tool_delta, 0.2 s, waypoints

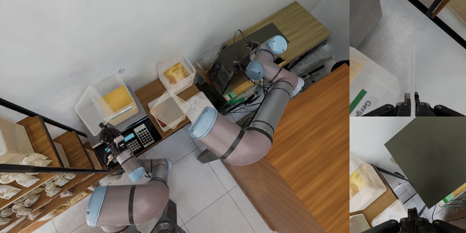R 352 924 565, -24 95 20, 96 26 -8, 1. L -359 881 225, -61 -10 79, -42 -80 -43, 8. Camera 1268, 0 96 29, 100 0 0

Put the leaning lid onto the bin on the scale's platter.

R500500500500500500499 L476499501501498522493
